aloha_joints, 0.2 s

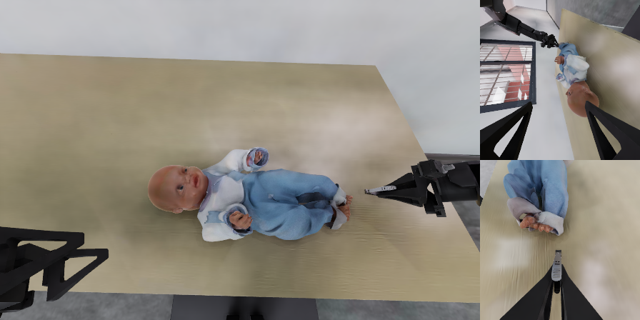R joints 63 116 1 -108 -43 13 -26, 364 -319 52, 15 69 -71, 98 -19 2, 9. L joints 2 -102 -81 129 -61 47 0, 237 233 184, 38 -89 -25, -13 21 -97, 85. Torso joints 100. Base. Camera 217 24 465, 50 -1 -87, -1 -100 1
[0.041, -1.780, -1.410, 2.249, -1.068, 0.817, 0.003, 0.85, 1.103, 2.033, 0.011, -1.879, -0.750, 0.230, -0.448, 0.09, 0.100, 0.000, 0.000, 0.000]

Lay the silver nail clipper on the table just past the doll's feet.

[0.041, -1.780, -1.410, 2.249, -1.068, 0.817, 0.003, 0.86, 1.195, 2.047, -0.039, -1.876, -0.750, 0.198, -0.450, 0.04, 0.100, 0.000, 0.000, 0.001]
